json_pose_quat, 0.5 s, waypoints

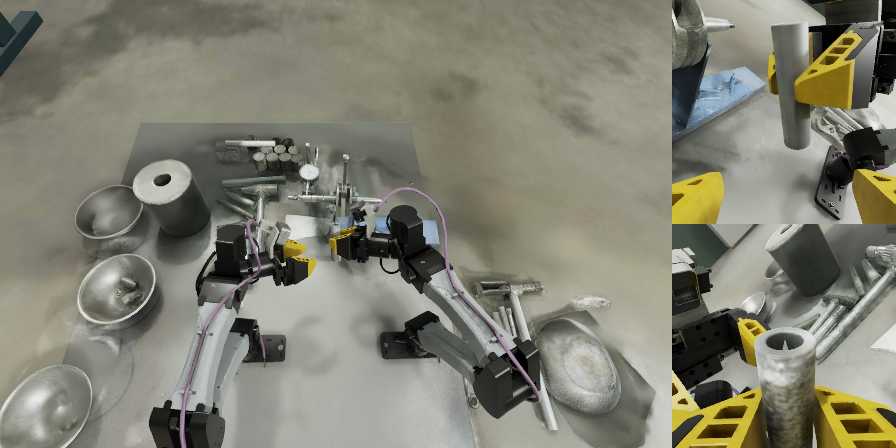R 199 -6 249, 28 92 -27, 74 -39 -55, 24. L 163 65 236, 30 -93 -23, -77 -37 52, 68. Camera -193 20 969, 52 -3 -85, -3 -100 2
{"right": {"position": [0.199, -0.006, 0.249], "rotation": [0.489, -0.752, -0.260, -0.356], "gripper": 0.024}, "left": {"position": [0.163, 0.065, 0.236], "rotation": [0.491, 0.736, -0.269, 0.382], "gripper": 0.068}}

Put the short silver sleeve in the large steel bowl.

{"right": {"position": [0.193, -0.001, 0.277], "rotation": [0.506, -0.710, -0.291, -0.395], "gripper": 0.000}, "left": {"position": [0.172, 0.006, 0.242], "rotation": [0.509, 0.703, -0.291, 0.403], "gripper": 0.054}}
